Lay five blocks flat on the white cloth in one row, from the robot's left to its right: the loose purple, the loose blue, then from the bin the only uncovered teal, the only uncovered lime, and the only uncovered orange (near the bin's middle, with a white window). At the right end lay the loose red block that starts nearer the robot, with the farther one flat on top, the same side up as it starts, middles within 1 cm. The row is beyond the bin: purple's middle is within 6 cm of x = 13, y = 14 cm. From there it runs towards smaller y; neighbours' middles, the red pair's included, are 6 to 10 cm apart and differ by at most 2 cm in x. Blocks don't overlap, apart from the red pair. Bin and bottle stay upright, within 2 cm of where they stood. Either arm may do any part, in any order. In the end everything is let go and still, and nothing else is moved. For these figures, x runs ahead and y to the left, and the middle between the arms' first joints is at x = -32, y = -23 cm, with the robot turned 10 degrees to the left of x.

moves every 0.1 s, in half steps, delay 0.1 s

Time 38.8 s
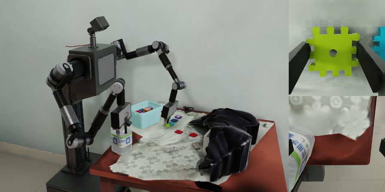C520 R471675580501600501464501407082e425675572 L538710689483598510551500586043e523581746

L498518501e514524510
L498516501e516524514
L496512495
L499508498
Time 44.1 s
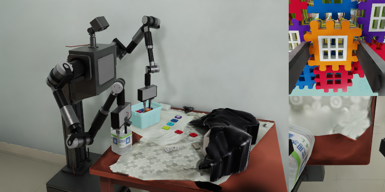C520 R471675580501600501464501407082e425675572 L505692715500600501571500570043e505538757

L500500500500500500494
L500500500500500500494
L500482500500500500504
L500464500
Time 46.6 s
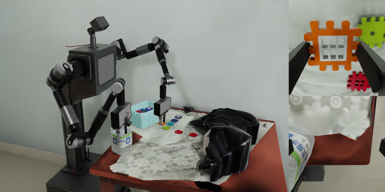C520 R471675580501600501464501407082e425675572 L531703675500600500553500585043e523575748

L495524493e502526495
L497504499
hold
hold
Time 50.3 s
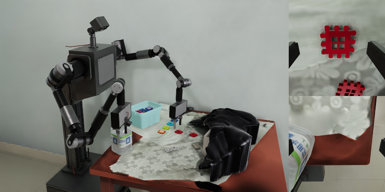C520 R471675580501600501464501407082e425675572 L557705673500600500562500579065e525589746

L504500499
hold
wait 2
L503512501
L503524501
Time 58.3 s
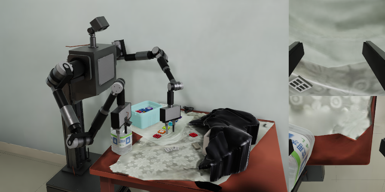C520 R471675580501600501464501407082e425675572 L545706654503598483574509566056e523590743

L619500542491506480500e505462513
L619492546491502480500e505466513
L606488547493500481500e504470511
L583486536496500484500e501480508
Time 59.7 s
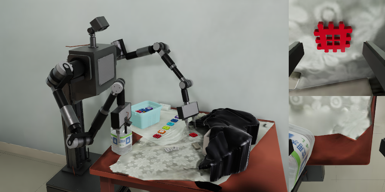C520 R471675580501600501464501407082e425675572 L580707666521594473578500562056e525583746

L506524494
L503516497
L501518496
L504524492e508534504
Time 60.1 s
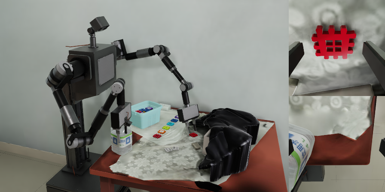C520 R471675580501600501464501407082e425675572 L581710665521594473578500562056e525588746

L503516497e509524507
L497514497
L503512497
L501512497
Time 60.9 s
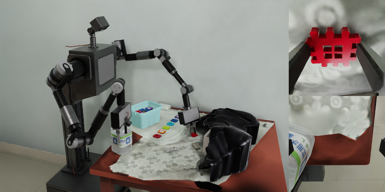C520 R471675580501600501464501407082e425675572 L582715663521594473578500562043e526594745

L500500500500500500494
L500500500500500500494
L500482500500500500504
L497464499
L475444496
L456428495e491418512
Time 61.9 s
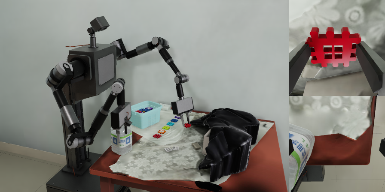C520 R471675580501600501464501407082e425675572 L568695663521594474578500563043e521571747

L443424495
L442426493
L468458494
L495488498e503494508
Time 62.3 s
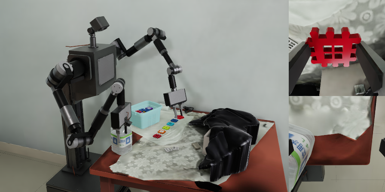C520 R471675580501600501464501407082e425675572 L556681662521594473578500562043e514557748

Le507502508
hold
hold
L494504500e500502500
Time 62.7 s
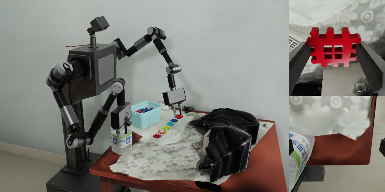C520 R471675580501600501464501407082e425675572 L556680662521594474578500562043e514556748

L482516502503500503500e504508501
L464530507506498506500e509518497
L450542509507496508500e514526497
L440550511509496507500e516532496
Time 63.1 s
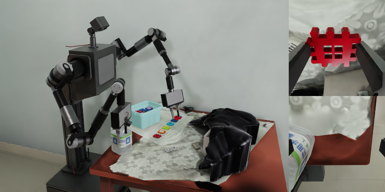C520 R471675580501600501464501407082e425675572 L551684663519595477577500563043e515559748

L435554513511494507500e517540494
L430554512510494505500e519546493
L433552509510492503500e519550495
L436548506507488502500e519554495
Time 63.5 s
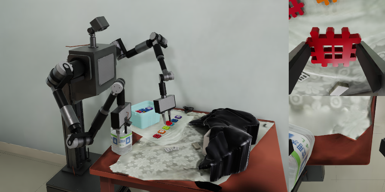C520 R471675580501600501464501407082e425675572 L537696666516598486574498567043e519567747

L441544502504488501500e518556498
L452536496501488497500e516556498
L456530490496486495500e515558499
L467522484494484494500e513554500
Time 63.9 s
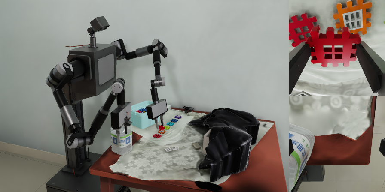C520 R471675580501600501464501407082e425675572 L526704666520597490566494574043e523579746

L474516480491484493500e510552498
L479510476489484493500e508548499
L487504475489484493500e507542502
L492500477490486495500e505534502
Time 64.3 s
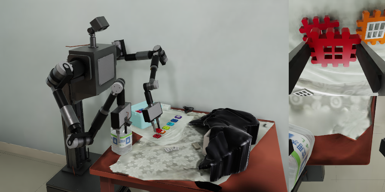C520 R471675580501600501464501407082e425675572 L522706662527595486556496583043e525590746

L492500484491490499500e505524502
L497500491493494498500e503512503
Le501504502
hold
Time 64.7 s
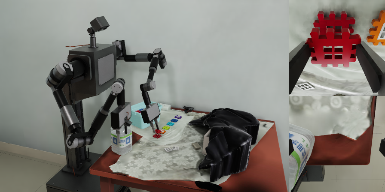C520 R471675580501600501464501407082e425675572 L520706659530594482551500586043e525594746

hold
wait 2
L500508500
L503518501
L500520500503500501500
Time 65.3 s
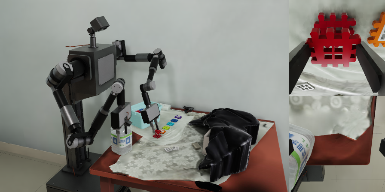C520 R471675580501600501464501407082e425675572 L520707659530594482551500586043e525595746

L500520500
L500518500e506530506
L500516500e507532508
L496512499
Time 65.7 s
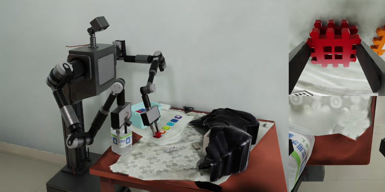C520 R471675580501600501464501407082e425675572 L520712659530594483551499586043e525600745

L498508501
L500504500500500500514
L500500500500500500514
hold
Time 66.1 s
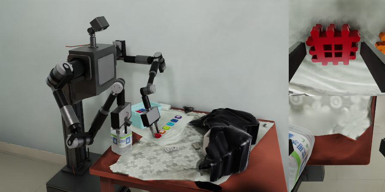C520 R471675580501600501464501407082e425675572 L520713659529594483551499586054e525601746

hold
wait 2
L500482500
L501464502
L491430505498500501509e514470521
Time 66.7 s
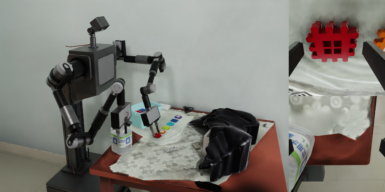C520 R471675580501600501464501407082e425675572 L520710659530594484550499586056e526600746

L481402511498500501509e513454525
L476392509
L476392509
L489438506
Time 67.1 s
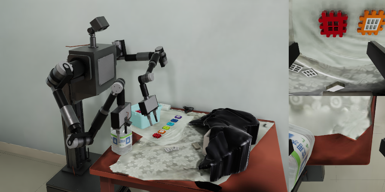C520 R471675580501600501464501407082e425675572 L516691662529594483551500586065e528591750

L500482500
hold
hold
hold
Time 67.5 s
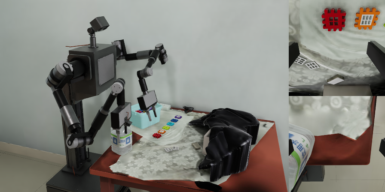C520 R471675580501600501464501407082e425675572 L515685662529594483551500586065e528586752

hold
hold
hold
hold
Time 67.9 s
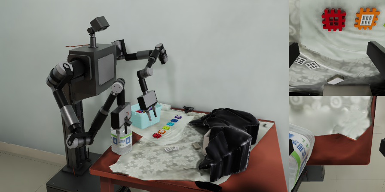C520 R471675580501600501464501407082e425675572 L515685662529594483551500586065e528586752

hold
hold
hold
hold
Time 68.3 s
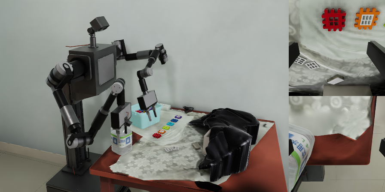C520 R471675580501600501464501407082e425675572 L515685662529594483551500586065e528586752

hold
hold
hold
hold
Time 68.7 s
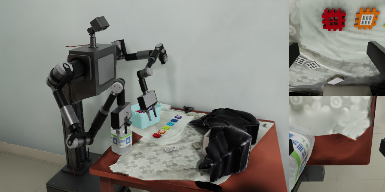C520 R471675580501600501464501407082e425675572 L515685662529594483551500586065e528586752

done
